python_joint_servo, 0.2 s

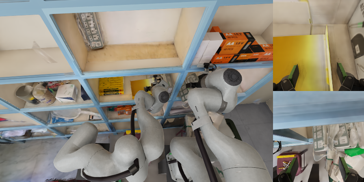R joints -2 -62 -7 -161 -5 126 -6, 350 -357 272, 47 -1 -89, 1 -100 2, 87. L joints 61 -62 -109 -123 -41 161 -41, 505 -112 35, 70 13 -71, 17 -99 -1, 85. Camera -128 -15 984, 53 3 -85, 3 -100 -1
right.servo_j([-0.038, -1.088, -0.127, -2.807, -0.080, 2.195, -0.097])
right.gripper.move(0.087)
left.servo_j([1.070, -1.078, -1.907, -2.147, -0.714, 2.803, -0.718])
left.gripper.move(0.085)

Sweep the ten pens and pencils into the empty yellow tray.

right.gripper.move(0.088)
left.servo_j([1.066, -1.082, -1.900, -2.148, -0.716, 2.799, -0.721])
left.gripper.move(0.086)
